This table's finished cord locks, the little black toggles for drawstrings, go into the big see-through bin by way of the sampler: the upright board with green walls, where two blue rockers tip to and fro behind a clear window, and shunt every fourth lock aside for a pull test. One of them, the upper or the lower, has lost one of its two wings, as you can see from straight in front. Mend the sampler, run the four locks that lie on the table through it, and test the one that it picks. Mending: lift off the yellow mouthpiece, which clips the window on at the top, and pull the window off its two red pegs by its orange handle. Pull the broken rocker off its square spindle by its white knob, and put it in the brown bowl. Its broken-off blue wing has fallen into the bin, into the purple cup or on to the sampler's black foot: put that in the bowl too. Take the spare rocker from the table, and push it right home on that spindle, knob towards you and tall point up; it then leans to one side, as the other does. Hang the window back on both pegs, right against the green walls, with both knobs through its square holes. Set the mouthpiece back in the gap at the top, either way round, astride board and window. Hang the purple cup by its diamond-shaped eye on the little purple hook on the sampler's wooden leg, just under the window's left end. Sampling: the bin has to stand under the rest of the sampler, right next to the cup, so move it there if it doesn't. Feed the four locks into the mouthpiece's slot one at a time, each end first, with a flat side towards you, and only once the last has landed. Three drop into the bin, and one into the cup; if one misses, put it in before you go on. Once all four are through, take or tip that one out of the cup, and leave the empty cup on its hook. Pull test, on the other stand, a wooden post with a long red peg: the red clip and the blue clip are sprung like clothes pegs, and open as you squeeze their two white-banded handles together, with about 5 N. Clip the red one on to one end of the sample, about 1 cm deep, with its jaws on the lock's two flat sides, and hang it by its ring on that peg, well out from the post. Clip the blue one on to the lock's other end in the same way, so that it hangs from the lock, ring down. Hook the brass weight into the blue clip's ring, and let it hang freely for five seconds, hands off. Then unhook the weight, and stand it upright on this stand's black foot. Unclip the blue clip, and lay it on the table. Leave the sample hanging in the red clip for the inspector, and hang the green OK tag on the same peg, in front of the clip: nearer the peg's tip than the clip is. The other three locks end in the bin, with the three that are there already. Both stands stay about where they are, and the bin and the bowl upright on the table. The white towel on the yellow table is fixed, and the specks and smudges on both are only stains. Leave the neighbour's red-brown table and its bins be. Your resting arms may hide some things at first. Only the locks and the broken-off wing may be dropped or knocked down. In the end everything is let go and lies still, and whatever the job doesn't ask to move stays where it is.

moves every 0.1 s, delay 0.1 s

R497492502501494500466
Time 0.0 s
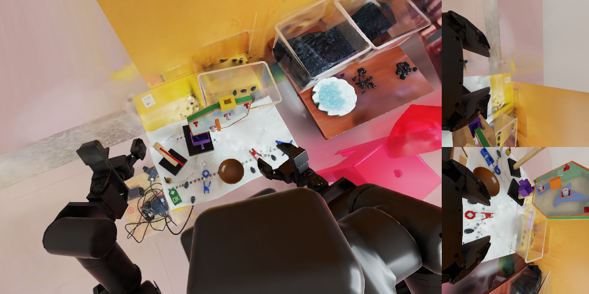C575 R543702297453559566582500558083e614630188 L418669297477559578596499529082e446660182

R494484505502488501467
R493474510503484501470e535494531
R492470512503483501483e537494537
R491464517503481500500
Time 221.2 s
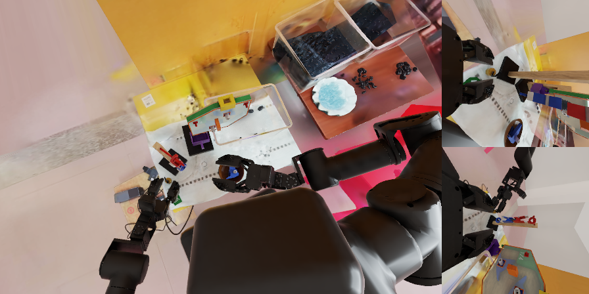C575 R493683273406527520520496598049e624623279 L446722271517557580598500478037e430639147

L500500500500500500467
L500500500500500500477
L500500500500500500477
L500500500500500500477
L501485500500499500490
L502470499
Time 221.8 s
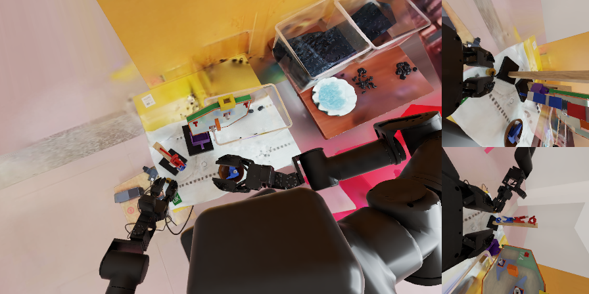C575 R493683273406527520520496598049e624623279 L446722271517557580598500479024e430639147

L513469494498494499490
L523480487494488499490
L524490488495492498490
L525493491497491498490
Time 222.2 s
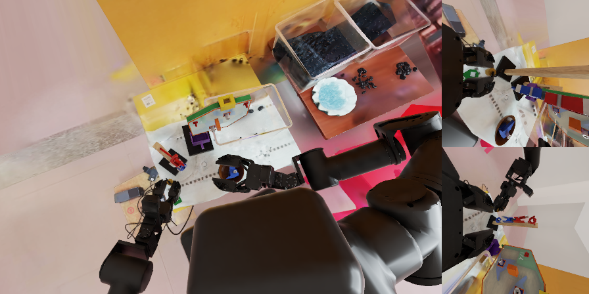C575 R493683273406527520520496598049e624623279 L451713268510561579599499489024e430635143

L527497488496486499490
L530497490497491497490
L528495501500492499490
L524493510503490502490
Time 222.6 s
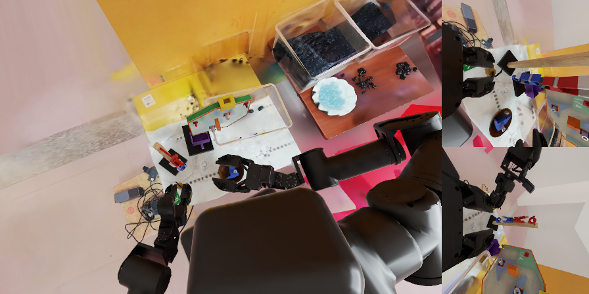C575 R493683273406527520520496598049e624623279 L460712265498564576600498504024e439639140

L532491512504492500490
L518496514504495500490
L508500516503498500490
L501503515502498501490
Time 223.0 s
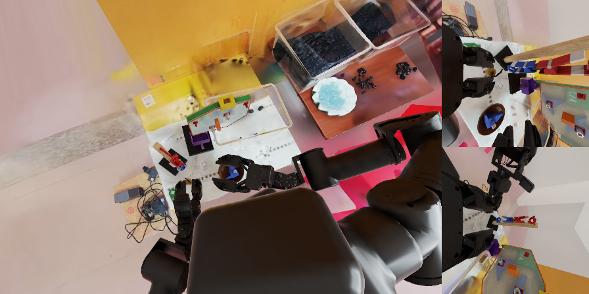C575 R493683273406527520520496598049e624623279 L469710269490561579599499513024e449646141

L501502513
L501502510502499501490
L500501509
L501501508
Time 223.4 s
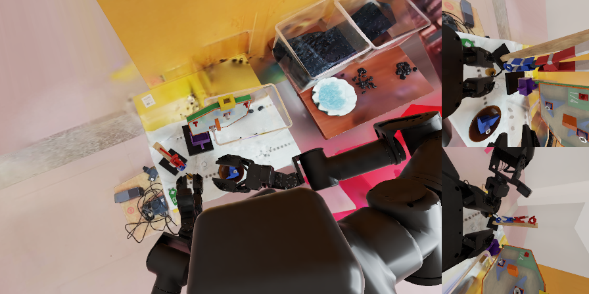C575 R493683273406527520520496598049e624623279 L469711274488559580599500514024e451649145

L501500508502499500490
L501500508
L501500505
L500499503
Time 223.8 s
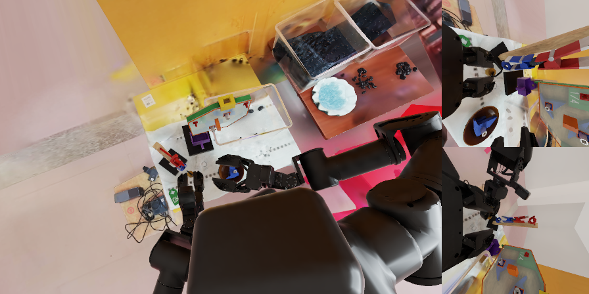C575 R493683273406527520520496598049e624623279 L470712276488558581599500515024e452650147

hold
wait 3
L498500503501502500490
L496501504501504500490
L490501506501503501490
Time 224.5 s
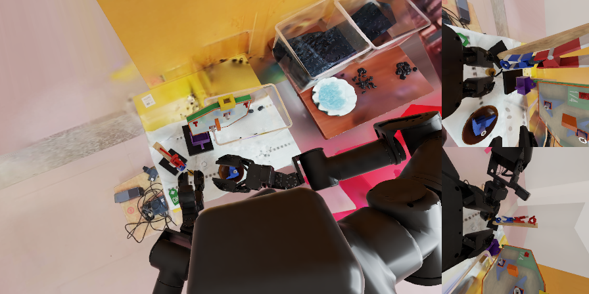C575 R493683273406527520520496598049e624623279 L470712277490557581599499513024e452651147

L488500506
L490500506
L492501505
L492501505
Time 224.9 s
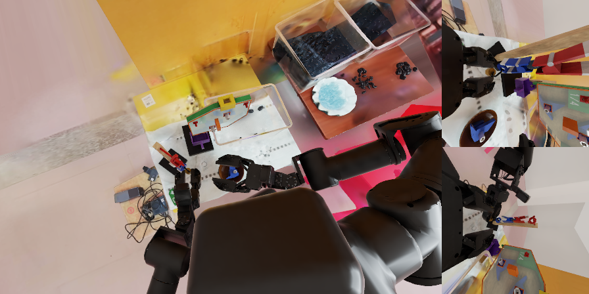C575 R493683273406527520520496598049e624623279 L467713280491557582599500511024e449651149

L492501504
L493501503
L496502501
L498502501
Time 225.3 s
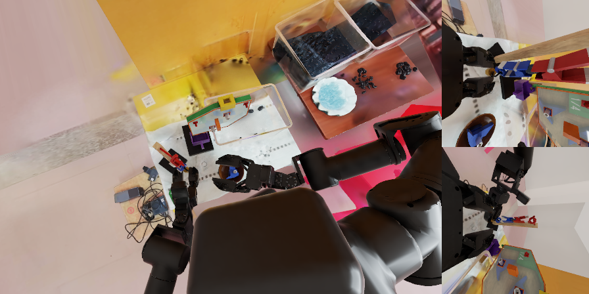C575 R493683273406527520520496598049e624623279 L465713281491557582599500511024e449651150

L499502500
hold
hold
hold
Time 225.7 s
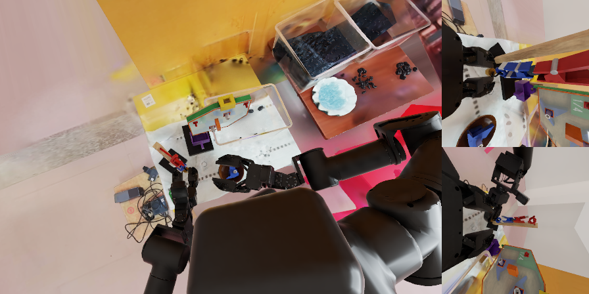C575 R493683273406527520520496598049e624623279 L464714281491557582599500511024e449651150

hold
L500500500
L500501500
hold
L500502500
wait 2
L500500501
